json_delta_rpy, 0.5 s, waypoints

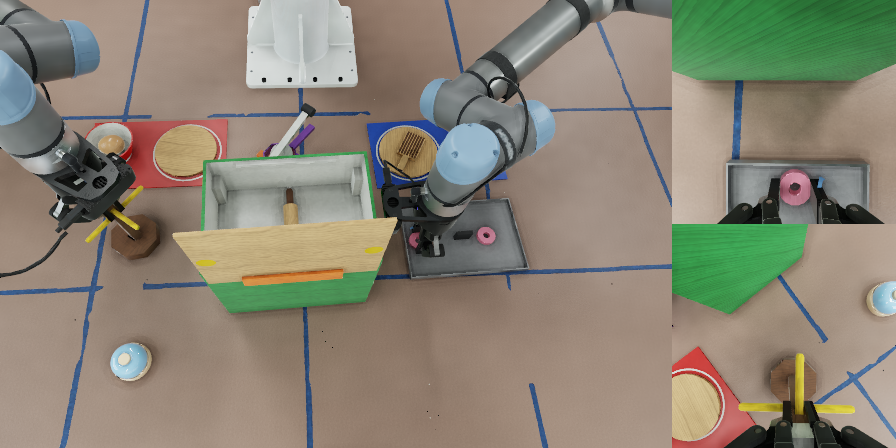R 497 -327 136, 0 1 -100, 80 -60 0, 17. L 526 226 16, 0 0 -100, -100 -3 0, 36. Camera 844 2 810, -41 7 -91, 6 100 4

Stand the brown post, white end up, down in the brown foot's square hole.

{"right": {"position": {"x": -1.5, "y": -2.2, "z": -14.3}, "rotation": {"roll": -0.4, "pitch": 0.3, "yaw": -0.2}, "grip": 0.00}, "left": {"position": {"x": 0.2, "y": -0.2, "z": 0.0}, "rotation": {"roll": 0.1, "pitch": 0.0, "yaw": 0.1}, "grip": 0.00}}
